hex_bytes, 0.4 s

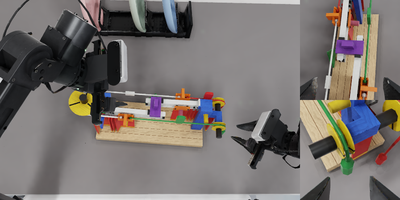R 274 704 232, -61 69 40, 54 -1 84, 36. L -38 535 270, 58 80 15, 4 16 -99, 59. Camera 853, 4 91 42, 100 -4 0

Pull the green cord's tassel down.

7BE80B80C7F980782093D7FF7FE7FB8008008004D9
